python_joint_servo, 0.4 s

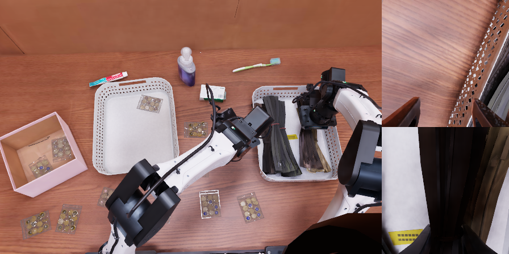R joints -13 119 85 -49 -1 -11, 403 -342 42, 11 -1 -99, -3 -100 0, 22. L joints -50 115 88 -39 -8 -73, 324 -98 106, 37 -23 -90, 35 -86 36, 44. Camera 6 58 896, 42 -1 -91, -3 -100 0
right.servo_j([-0.225, 2.083, 1.485, -0.861, -0.020, -0.196])
right.gripper.move(0.022)
left.servo_j([-0.869, 2.003, 1.530, -0.674, -0.135, -1.276])
left.gripper.move(0.044)

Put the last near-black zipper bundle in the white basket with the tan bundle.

right.servo_j([-0.224, 2.097, 1.476, -0.874, -0.013, -0.179])
right.gripper.move(0.043)
left.servo_j([-0.841, 1.776, 1.253, -0.660, -0.218, -1.415])
left.gripper.move(0.056)
